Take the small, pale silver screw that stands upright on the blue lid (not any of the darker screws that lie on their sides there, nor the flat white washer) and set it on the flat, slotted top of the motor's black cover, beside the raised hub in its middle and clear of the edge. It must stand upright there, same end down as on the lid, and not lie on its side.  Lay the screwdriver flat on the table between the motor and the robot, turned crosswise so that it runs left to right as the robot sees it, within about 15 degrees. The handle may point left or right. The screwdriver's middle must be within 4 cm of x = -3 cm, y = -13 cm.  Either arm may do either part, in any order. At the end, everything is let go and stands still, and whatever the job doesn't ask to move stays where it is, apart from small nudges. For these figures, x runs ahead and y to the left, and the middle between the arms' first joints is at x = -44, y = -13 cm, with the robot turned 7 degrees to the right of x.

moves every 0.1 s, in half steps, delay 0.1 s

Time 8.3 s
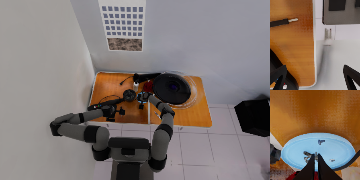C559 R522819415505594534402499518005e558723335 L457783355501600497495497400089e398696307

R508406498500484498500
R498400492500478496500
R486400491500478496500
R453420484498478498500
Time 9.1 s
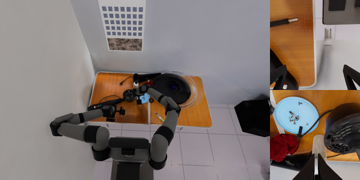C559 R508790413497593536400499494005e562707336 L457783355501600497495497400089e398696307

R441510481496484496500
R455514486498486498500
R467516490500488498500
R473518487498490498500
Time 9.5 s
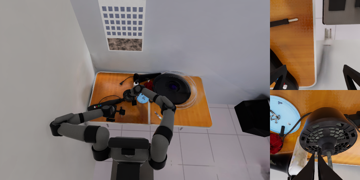C559 R496790411494593535401500485005e556709338 L457783355501600497495497400089e398696307

R477516487496492498500
R485518489496494498500
R494520490
R498520490
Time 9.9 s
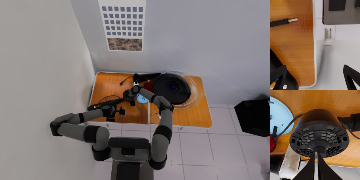C559 R492792410494594535402500481005e553710339 L457783355501600497495497400089e398696307

R500518490
R498516492
R498518492
R498518492
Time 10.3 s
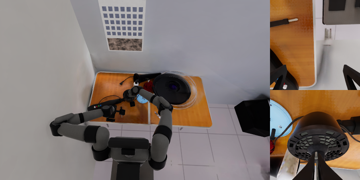C559 R492794410494594534402500481005e552712339 L457783355501600497495497400089e398696307

R498516492
R502510494
R502508494
R502506496
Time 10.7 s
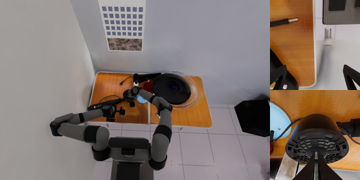C559 R491796410494594534402500481005e551712339 L457783355501600497495497400089e398696307

R502506496
R502506494
R502506494
R500502498
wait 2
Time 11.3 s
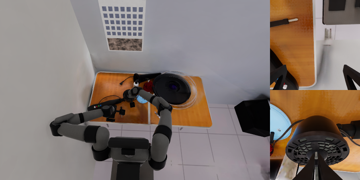C559 R492797409494594533402501480005e551713339 L457783355501600497495497400089e398696307

R500504500
R502508500
R504510500
R504510500
R502508500
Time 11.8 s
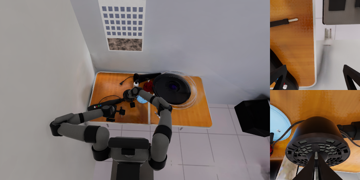C559 R492798409494594533402500480005e551713339 L457783355501600497495497400089e398696307

R500508500
R500508502
R500506502
R502504500
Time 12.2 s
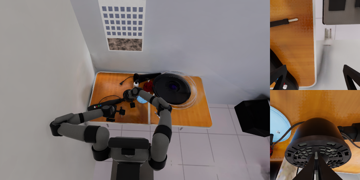C559 R492799409494594533402501480005e551714339 L457783355501600497495497400089e398696307

R500504500
hold
hold
hold
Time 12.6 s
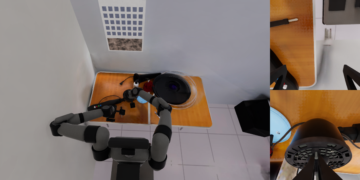C559 R492799409494594533402501480005e551714339 L457783355501600497495497400089e398696307

hold
R500500502500500500520
R502500502500500500520
R500500500500500500511
hold
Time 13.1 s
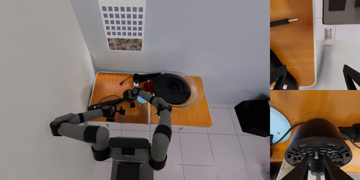C559 R492800409494594533402500480023e551714339 L457783355501600497495497400089e398696307

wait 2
R501482482
R504464466
R490468454494504498500
R476478459490508496500
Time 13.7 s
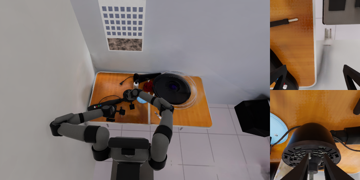C559 R490797403493595532402499479023e554713338 L457783355501600497495497400089e398696307

R470492459488504497500
R454496456488502499522
R450500456488504497522
R448502454488502499512
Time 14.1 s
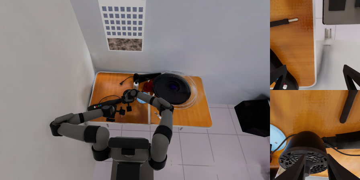C559 R485795396496597525401500484038e553712339 L457783355501600497495497400089e398696307

R446514454486502499500
R450528454484504497500
R456532458484504497500
R469536471486502499500
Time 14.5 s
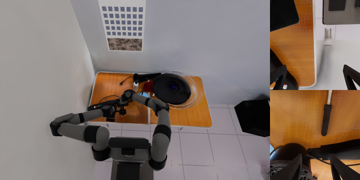C559 R474799387498599515401500485044e546715340 L457783355501600497495497400089e398696307

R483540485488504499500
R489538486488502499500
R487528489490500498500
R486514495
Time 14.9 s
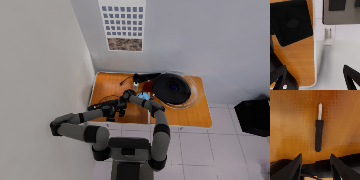C559 R471807383500600507401500488044e540720340 L457783355501600497495497400089e398696307

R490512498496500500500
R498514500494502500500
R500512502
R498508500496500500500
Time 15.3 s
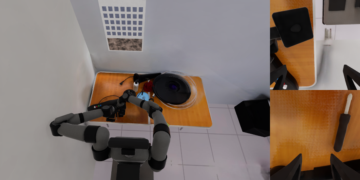C559 R470811383501600504401501489044e537722340 L457783355501600497495497400089e398696307

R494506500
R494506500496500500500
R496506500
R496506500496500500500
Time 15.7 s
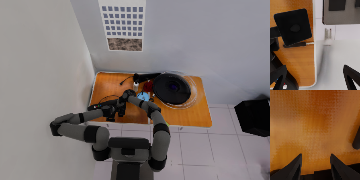C559 R470813383501600502401501489044e535723340 L457783355501600497495497400089e398696307

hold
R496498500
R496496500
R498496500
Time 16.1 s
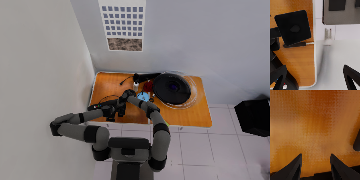C559 R470813383501600500401501489044e534724340 L457783355501600497495497400089e398696307

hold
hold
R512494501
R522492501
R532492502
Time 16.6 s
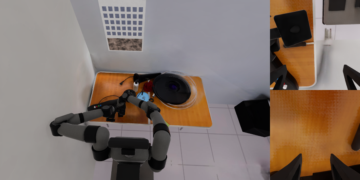C559 R470813383501600500401501489044e535724340 L457783355501600497495497400089e398696307

R534490502
R532490499 Le508480504
R530492499 Le510476506
R532492499 L500496510502504500460
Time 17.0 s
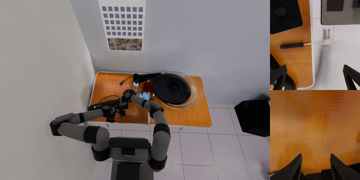C559 R476811384501600501401501489044e540722340 L457784353501600495495495400089e398695307

R532492499 L500498510502508500460
R532492499 L496506500500510500470
R532492499 L496506498500510500491
R532492497 L494506496498510502500e510474502
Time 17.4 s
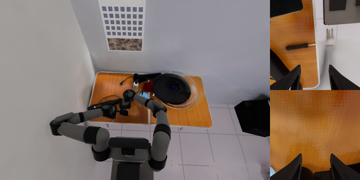C559 R482809384501600501401501489044e545720339 L458783355502600498489498401044e399693307

R532490497 L492506498498508502500e512472501
R532490497 L498500506500508500500
R530492497 L500500504500510498500
R530492497 L496504502500510500500
